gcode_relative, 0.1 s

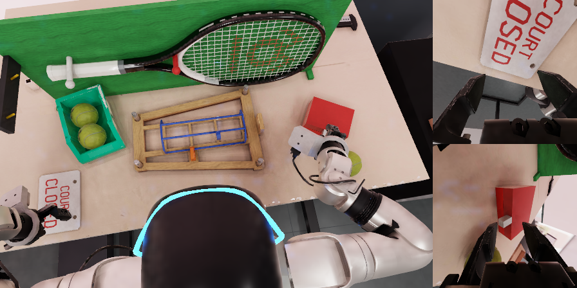R 257 -306 59, 63 -33 -71, 63 -33 71, 43. L 115 381 35, 1 -3 -100, 43 -90 3, 82. Camera 59 -4 692, 31 -4 -95, -11 -99 0

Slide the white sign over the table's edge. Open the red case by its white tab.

T1 G91 G1 X3.1 Y-1.6 Z-4.0 A0.0 B0.0 C0.0 S42.3
T2 G91 G1 X-1.1 Y-0.1 Z-4.2 A0.0 B0.1 C0.1 S81.8
